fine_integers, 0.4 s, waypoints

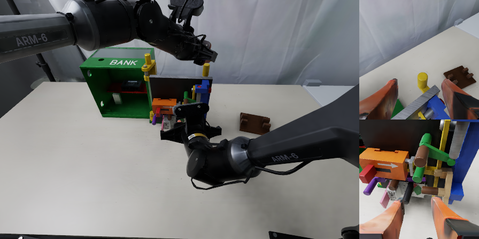R 337 -34 122, 90 13 -42, 13 -99 -3, 37. L 433 -65 298, 66 -54 -52, -65 -76 -2, 55. Camera -14 -12 481, 72 0 -70, 0 -100 0
33684,-3431,12210,-25603,-1439,-16405,3654,43347,-6524,29849,23358,-8760,13225,5492

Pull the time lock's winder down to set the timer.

33770,-1682,10679,-25866,-1456,-16260,3632,43082,-6529,27530,23750,-8714,12505,5524
